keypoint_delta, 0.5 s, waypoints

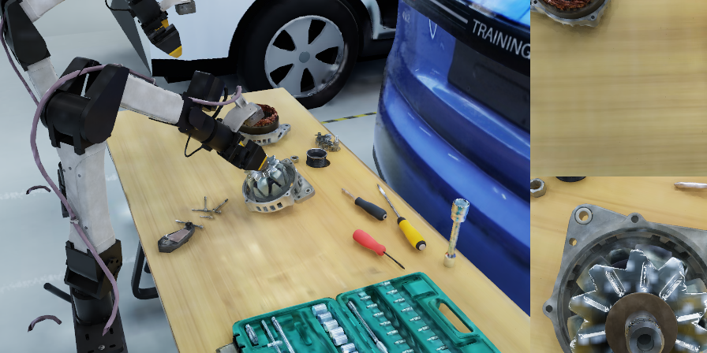R -35 615 1118, 63 64 45, 59 -1 -81, 81. L -218 438 1317, 46 87 16, 34 0 -94, 94. Camera 759, 0 52 86, 100 0 0

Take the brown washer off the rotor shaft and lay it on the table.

R505503499499502495496501505
